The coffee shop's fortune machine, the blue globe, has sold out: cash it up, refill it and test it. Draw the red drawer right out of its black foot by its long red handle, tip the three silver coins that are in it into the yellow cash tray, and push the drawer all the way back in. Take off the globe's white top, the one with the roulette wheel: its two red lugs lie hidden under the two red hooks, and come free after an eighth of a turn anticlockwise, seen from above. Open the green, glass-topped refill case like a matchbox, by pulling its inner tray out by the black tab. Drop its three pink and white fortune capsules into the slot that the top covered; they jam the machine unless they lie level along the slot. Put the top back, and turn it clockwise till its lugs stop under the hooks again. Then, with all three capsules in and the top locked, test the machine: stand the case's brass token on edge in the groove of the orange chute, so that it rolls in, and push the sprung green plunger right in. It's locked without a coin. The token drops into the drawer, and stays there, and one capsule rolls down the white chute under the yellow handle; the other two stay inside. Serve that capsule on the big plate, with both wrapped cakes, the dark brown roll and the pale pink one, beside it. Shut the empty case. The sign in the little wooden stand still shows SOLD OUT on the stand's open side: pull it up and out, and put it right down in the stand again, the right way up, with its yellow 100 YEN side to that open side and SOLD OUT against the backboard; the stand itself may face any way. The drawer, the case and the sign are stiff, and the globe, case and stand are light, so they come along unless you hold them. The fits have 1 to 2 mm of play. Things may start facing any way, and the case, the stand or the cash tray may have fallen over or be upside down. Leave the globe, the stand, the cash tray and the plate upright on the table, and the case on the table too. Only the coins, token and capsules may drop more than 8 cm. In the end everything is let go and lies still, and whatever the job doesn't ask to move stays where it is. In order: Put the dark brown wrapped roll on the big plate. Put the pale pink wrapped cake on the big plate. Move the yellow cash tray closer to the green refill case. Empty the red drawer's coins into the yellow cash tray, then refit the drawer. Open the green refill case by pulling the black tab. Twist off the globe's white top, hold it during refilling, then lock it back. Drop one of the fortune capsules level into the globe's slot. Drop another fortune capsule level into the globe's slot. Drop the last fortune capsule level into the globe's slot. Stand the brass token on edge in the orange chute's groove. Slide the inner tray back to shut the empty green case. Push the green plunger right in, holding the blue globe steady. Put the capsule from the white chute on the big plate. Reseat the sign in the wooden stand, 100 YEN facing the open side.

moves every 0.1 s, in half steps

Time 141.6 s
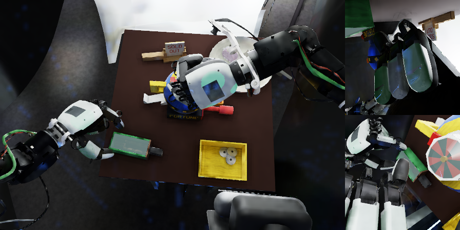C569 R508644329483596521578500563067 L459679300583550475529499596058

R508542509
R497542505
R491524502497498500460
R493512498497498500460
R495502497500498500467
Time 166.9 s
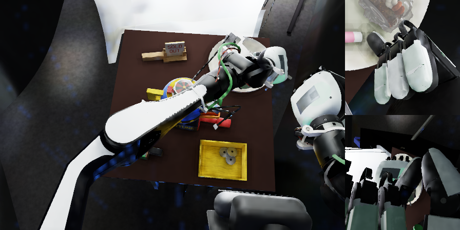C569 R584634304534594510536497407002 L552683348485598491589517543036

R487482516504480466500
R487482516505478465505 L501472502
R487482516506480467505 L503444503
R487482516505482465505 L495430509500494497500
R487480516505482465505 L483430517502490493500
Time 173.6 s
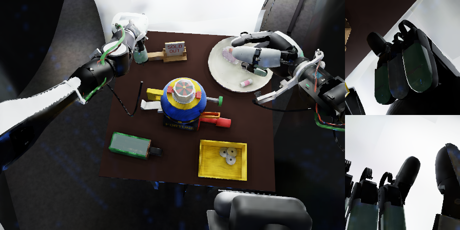C569 R535639344422448534495450414023 L475681369550587505491500600036

R445536524503486469505
R448536524505486468505
R451534522506484467505
R455532521506486467500
R459530520506484467500
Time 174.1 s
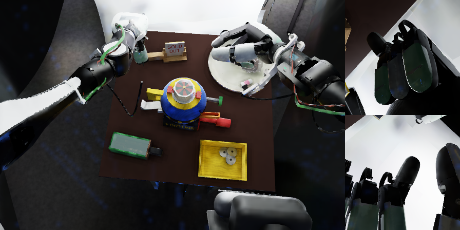C569 R525648349406473521492457410024 L475681369550587505491500600036

R462528520508484465500
R467524519508486468500
R469524519509484470500
R474526518509484467500
R475522520509488470500
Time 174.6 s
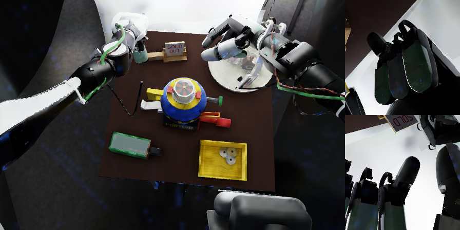C569 R520655353400501508492467406024 L475681369550587505491500600036

R475522520509486467500
R478524518511484466500
R479520519509486467500
R481522518511486466500
R481520518512486467500
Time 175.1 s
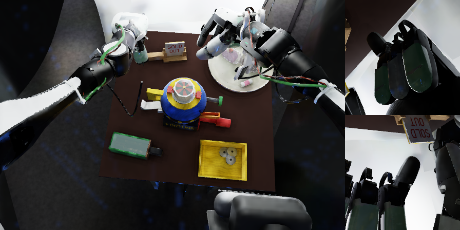C569 R518661358405532497495478402024 L475681369550587505491500600036

R483520517511484466500
R484520515511486466500
R485520517509486467500
R485522517511486466500
R484520518511488468500
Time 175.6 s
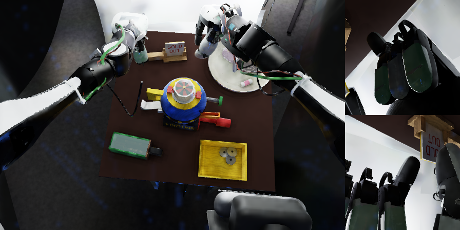C569 R517667362420560492502489401024 L475681369550587505491500600036

R485512510507492479500
R485512507505492483500
R492514509507492479500
R495514509507492479500
R493508503503494487500
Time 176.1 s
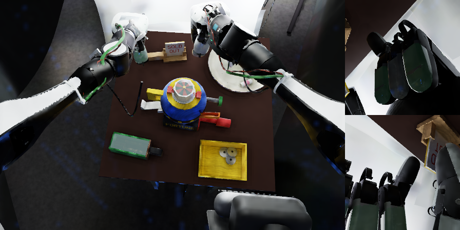C569 R515669365432572490507494400024 L475681369550587505491500600036

R493510503503496487500
R496512508505496483500
R496514508505494481500
R492512506505494483500
R491508502501496492500
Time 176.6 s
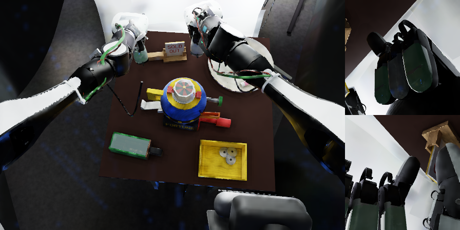C569 R515671367442581491511496401024 L475681369550587505491500600036

R494504499
hold
hold
hold
R475500510 L512514498
R448500521 L523530497
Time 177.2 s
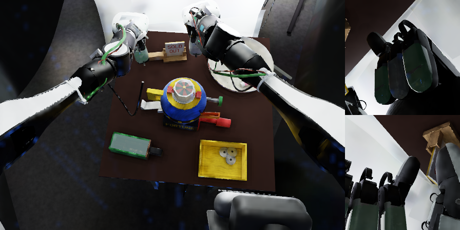C569 R514672368444582491510495401024 L476682370550586506490499599036

R427506520 L527538496
R417508515 L527540496
R430518505 L517526496498504501462
R446526500 L507512497498502501462
R471520495500496500474 L500504500500500500477
